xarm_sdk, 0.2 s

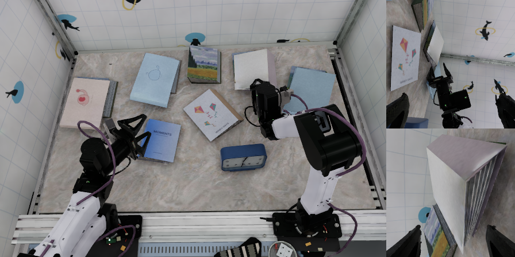R 465 -201 86, 92 -1 -39, -39 -19 -90, 60. L 261 180 187, 79 -61 -12, 16 1 99, 81. Camera -172 -7 943, 49 5 -87, 0 -100 -5
right.set_servo_cartesian([465.3, -201.3, 85.6, -113.4, -10.6, -86.3])
right.set_gripper_position(551)
left.set_servo_cartesian([260.7, 180.0, 186.9, 96.9, 6.0, 53.1])
left.set_gripper_position(747)

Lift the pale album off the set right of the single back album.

right.set_servo_cartesian([463.1, -203.1, 79.9, -113.9, -10.6, -87.6])
right.set_gripper_position(557)
left.set_servo_cartesian([234.5, 201.0, 200.2, 91.8, 6.8, 51.6])
left.set_gripper_position(846)
